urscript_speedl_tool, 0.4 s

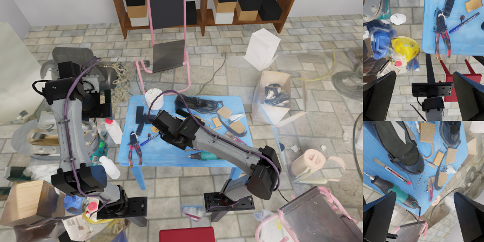R 25 737 433, 4 73 69, 47 -62 63, 86. L -322 645 438, 1 90 43, 100 -3 4, 87. Camera 940, -1 84 54, 100 1 0

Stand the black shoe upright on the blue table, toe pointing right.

speedl(in_tool([0.001, -0.002, -0.001, 0.00, 0.01, 0.00]), a=5) # right
rq_move(0) # right
speedl(in_tool([0.000, 0.000, 0.000, 0.00, 0.00, 0.00]), a=5) # left
rq_move(0) # left
